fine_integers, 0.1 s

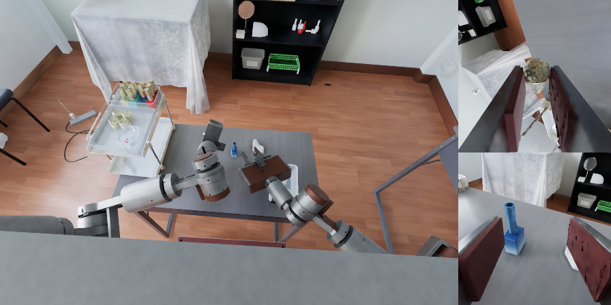R 498 -51 99, 86 41 -30, 43 -90 1, 45. L 530 98 134, 71 8 -69, -68 30 -67, 16. Base. Head 3 58. Camera 61 2 790, 53 3 -85, 6 -100 0
49825,-5088,9903,-22861,-5304,-16766,4456,53045,9839,13424,-14515,19117,-5201,1616,0,0,0,519,10123

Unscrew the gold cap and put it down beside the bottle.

49778,-5050,9882,-22861,-5304,-16765,4454,52993,9658,12353,-13191,19781,-4587,260,-6,3,0,509,10109
